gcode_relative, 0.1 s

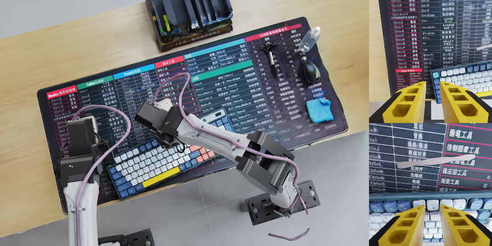R 277 7 41, 10 0 -99, 14 -99 1, 21. L 272 220 143, 31 -1 -95, -1 -100 1, 20. Camera 53 43 1223, 21 -7 -98, -28 -96 0

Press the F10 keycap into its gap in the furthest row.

T1 G91 G1 X-0.9 Y-0.1 Z6.9 A0.4 B-0.4 C-0.3 S30.2
T2 G91 G1 X0.0 Y0.0 Z0.0 A0.0 B0.0 C0.0 S19.8
